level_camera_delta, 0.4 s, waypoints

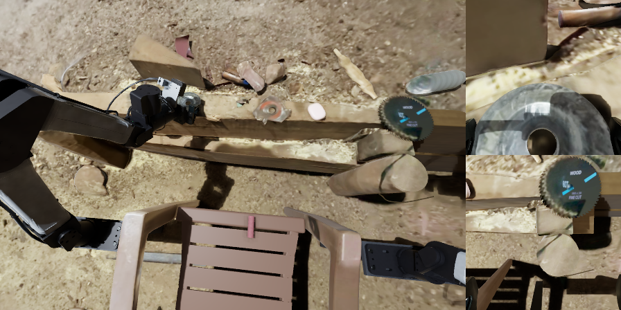R 486 259 172, 2 90 44, 100 1 -7, 98. L -183 546 408, 42 49 76, 87 1 -49, 93. Camera 564, -3 94 35, 100 4 0

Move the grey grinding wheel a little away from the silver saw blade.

R500500500 L495465490499501500482
